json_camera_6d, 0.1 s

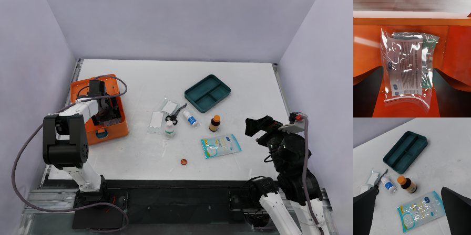R 295 23 787, -1 -74 67, 89 30 34, 86. L -308 9 1027, -7 11 99, 94 -31 10, 69. Camera 940, 3 -52 -85
{"right": {"position": [0.295, 0.023, 0.787], "rotation": [0.453, -0.603, -0.657, 0.892, 0.298, 0.341], "gripper": 0.086}, "left": {"position": [-0.308, 0.009, 1.027], "rotation": [-0.321, -0.943, 0.086, 0.944, -0.312, 0.104], "gripper": 0.069}}

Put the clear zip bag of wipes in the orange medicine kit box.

{"right": {"position": [0.295, 0.023, 0.787], "rotation": [0.452, -0.603, -0.657, 0.892, 0.298, 0.341], "gripper": 0.086}, "left": {"position": [-0.303, 0.010, 1.032], "rotation": [-0.334, -0.940, 0.071, 0.941, -0.328, 0.087], "gripper": 0.082}}
